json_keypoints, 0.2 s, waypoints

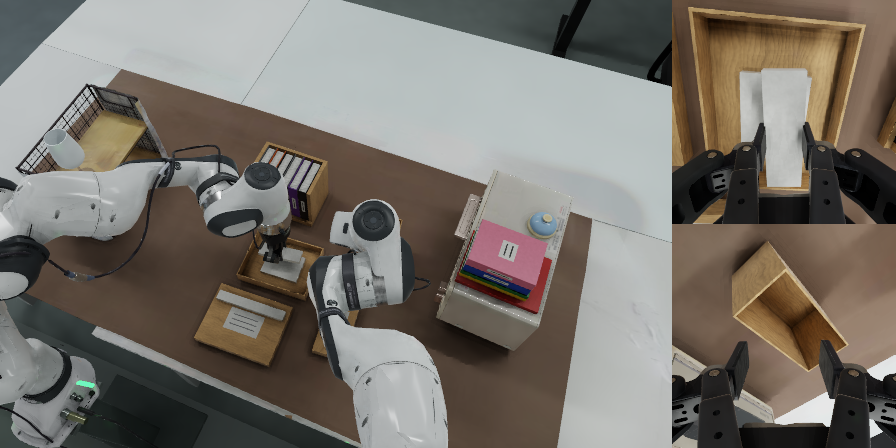R 519 -236 193, 35 3 -94, 54 81 22, 55. L 476 7 67, 2 0 -100, 99 14 2, 33. Camera 5 -341 1189, 46 19 -87, 38 -93 0
{"right": {"points": [477.6, -238.9, 305.0, 498.9, -266.1, 184.1, 539.5, -204.9, 201.0]}, "left": {"points": [473.5, 6.7, 186.6, 502.2, 10.4, 67.2, 449.9, 2.9, 66.1]}}

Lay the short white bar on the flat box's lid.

{"right": {"points": [477.6, -238.9, 305.1, 498.8, -266.1, 184.2, 539.5, -204.8, 201.0]}, "left": {"points": [423.1, 12.0, 196.7, 432.0, 12.8, 76.6, 411.8, 11.7, 76.8]}}
